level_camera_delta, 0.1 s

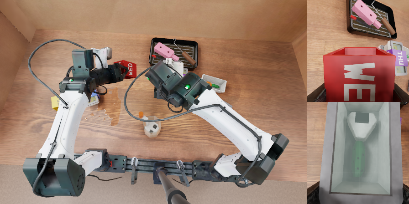R 71 597 294, 3 85 53, 100 0 -7, 71. L -124 618 377, 51 62 59, 83 -53 -16, 55. Camera 858, 1 93 37, 100 -1 0

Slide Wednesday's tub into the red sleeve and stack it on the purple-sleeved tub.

R540495480504509499460 L529484514498506486459
